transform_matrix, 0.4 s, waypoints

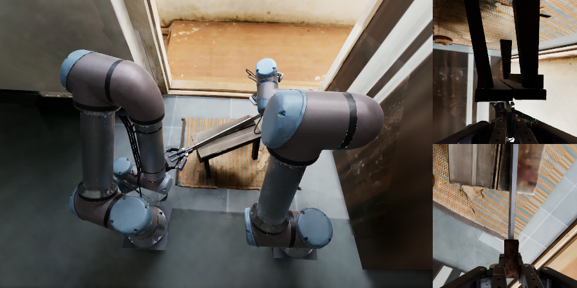R 572 -215 256, 20 -29 -94, 83 56 0, 18. L 327 154 222, 58 -81 -1, 81 58 -2, 7. Camera -133 19 1153, 47 2 -88, 6 -100 1
right matrix: -0.522 0.830 0.198 0.572 0.777 0.558 -0.290 -0.215 -0.351 0.003 -0.936 0.256; gripper: 0.018
left matrix: -0.021 0.814 0.580 0.327 -0.008 0.580 -0.814 0.154 -1.000 -0.022 -0.005 0.222; gripper: 0.007

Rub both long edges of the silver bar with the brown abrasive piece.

right matrix: -0.588 0.806 0.068 0.577 0.802 0.592 -0.084 -0.191 -0.108 0.005 -0.994 0.273; gripper: 0.000
left matrix: -0.452 0.679 0.579 0.327 -0.316 0.485 -0.816 0.154 -0.834 -0.552 -0.004 0.222; gripper: 0.000
